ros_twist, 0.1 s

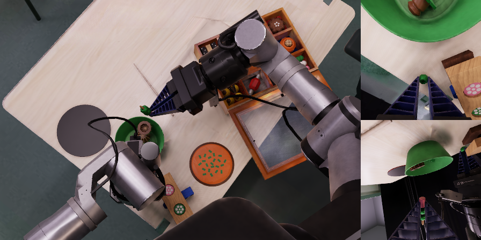R 416 -120 122, 9 87 -49, -95 22 23, 10. L 279 5 17, 0 0 -100, -49 -87 0, 18. Camera 136 -16 1105, 23 -14 -96, -54 -84 0

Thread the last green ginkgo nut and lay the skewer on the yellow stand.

right_twist: {linear: {x: 0.000, y: 0.000, z: 0.000}, angular: {x: 0.00, y: 0.00, z: 0.00}}
right_gripper: {position: 0.000}
left_twist: {linear: {x: 0.012, y: -0.010, z: 0.019}, angular: {x: -0.05, y: -0.03, z: -0.02}}
left_gripper: {position: 0.000}
